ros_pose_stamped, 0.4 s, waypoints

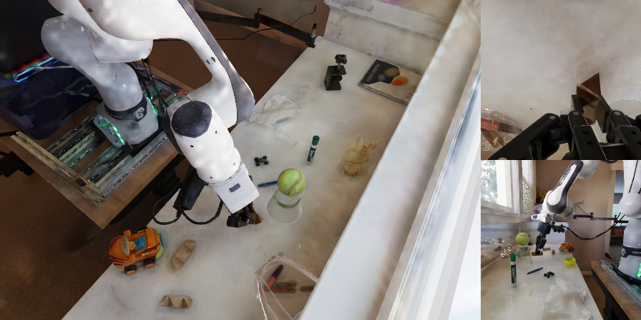R 502 -82 54, 28 12 -95, -35 94 1, 20. Camera 665 -355 745, -33 47 -82, 82 57 0
pose: {position: {x: 0.5020, y: -0.0815, z: 0.0538}, orientation: {x: -0.176, y: 0.973, z: 0.033, w: 0.148}}
gripper: {position: 0.0205}

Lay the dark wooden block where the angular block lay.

pose: {position: {x: 0.4844, y: -0.0846, z: 0.0729}, orientation: {x: -0.184, y: 0.973, z: 0.025, w: 0.139}}
gripper: {position: 0.0000}
